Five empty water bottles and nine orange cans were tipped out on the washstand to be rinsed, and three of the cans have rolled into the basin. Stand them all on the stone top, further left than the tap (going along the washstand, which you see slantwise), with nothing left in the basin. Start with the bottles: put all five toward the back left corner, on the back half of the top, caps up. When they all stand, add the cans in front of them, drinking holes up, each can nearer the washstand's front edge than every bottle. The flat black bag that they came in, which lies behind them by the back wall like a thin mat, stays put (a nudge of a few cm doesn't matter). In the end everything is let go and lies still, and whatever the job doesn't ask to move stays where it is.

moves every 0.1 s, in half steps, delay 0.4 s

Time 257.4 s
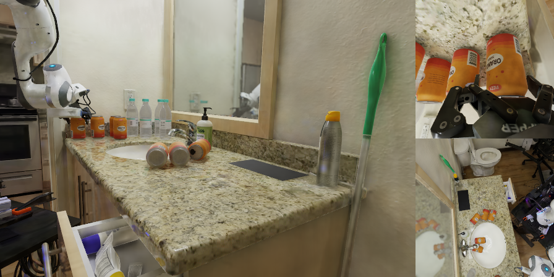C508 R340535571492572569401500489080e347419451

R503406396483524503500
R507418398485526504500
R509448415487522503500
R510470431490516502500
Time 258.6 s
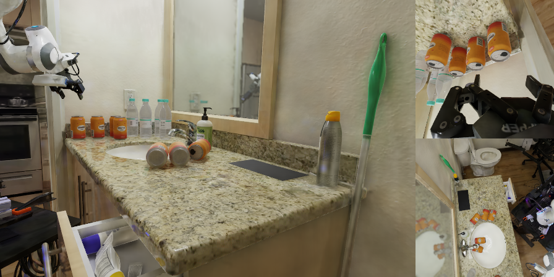C508 R342504556502576565400498506080e338401420

hold
R500502504
R500502504
R499502506
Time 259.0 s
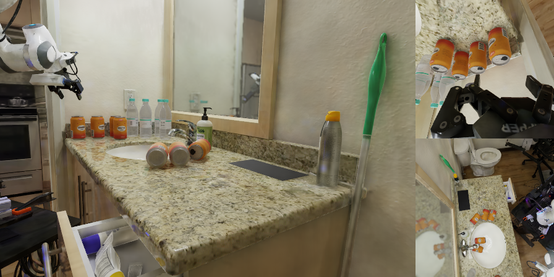C508 R342504553504577564400498508080e337401417

R499502506
R499502506
R499502506
R499502506
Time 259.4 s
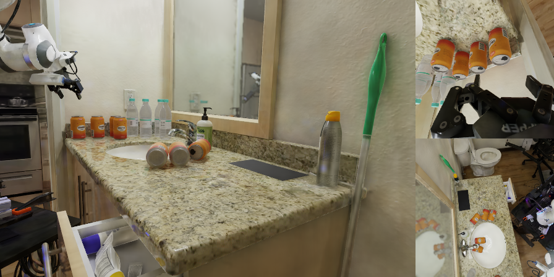C508 R342504552504577564400498508080e337400417

R499502506
R522514509498504504500e510504516
R590544516493520510500e529514544
R687592516487542516500e558530581
R792650503480566521500e591552617
R741630505484552514500e578548604
R784670473481562515500e594570621
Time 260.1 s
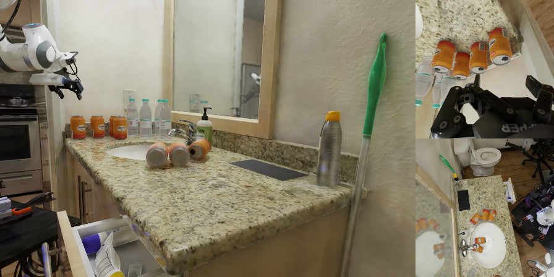C508 R344505552504577563401496511080e338401418

R684620485488542510500e563556588
R745652440482556509500e577576597
R675608458488538505500e554558570
R734640405481552502500e570578580
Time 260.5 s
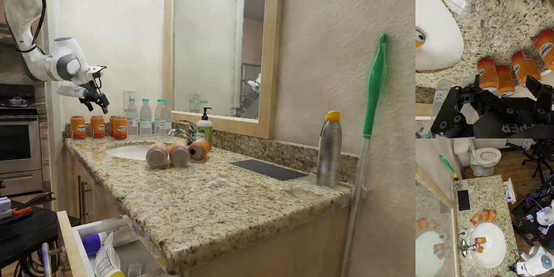C508 R379522549514583553409490539080e347405428

R666600433487536500500e549560558
R701618390482544495500e560576564
R697614375482544495500e558580558
R669596386485538495500e549572549
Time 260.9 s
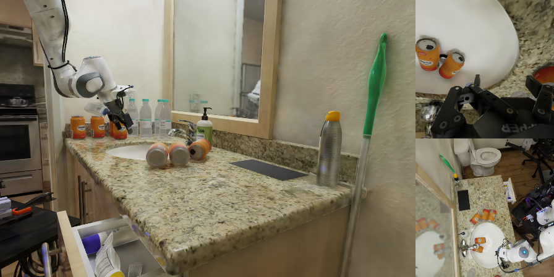C508 R412542539522589541423489563080e358414440

R610564432489522495500e533552537
R555530480495508497500
R521506508
R508496515
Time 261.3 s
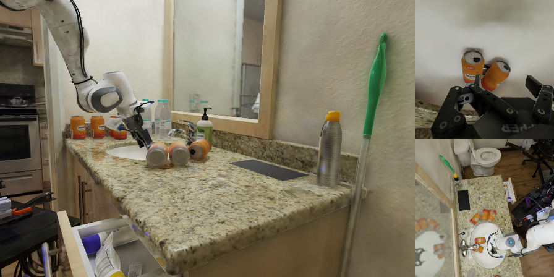C508 R440559520530592527440496580080e365422447

R506494510
R504496506
R503498504
hold
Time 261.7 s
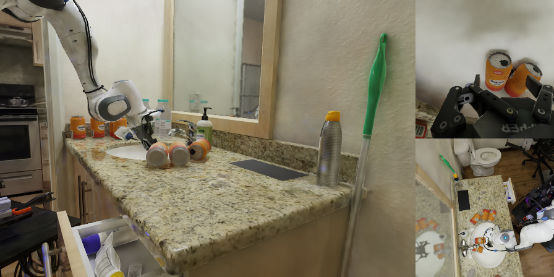C508 R450565514533592522445500584080e370428450

hold
hold
hold
hold
